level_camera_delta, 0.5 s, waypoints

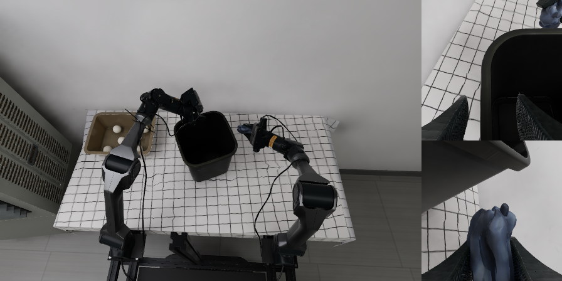R 140 833 532, -67 35 65, 14 -80 58, 27. L -46 790 574, 69 70 18, 32 -7 -94, 41. Camera 1026, -1 87 50, 100 1 0

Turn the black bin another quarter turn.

R500500499500499500473 L453473463503428495501
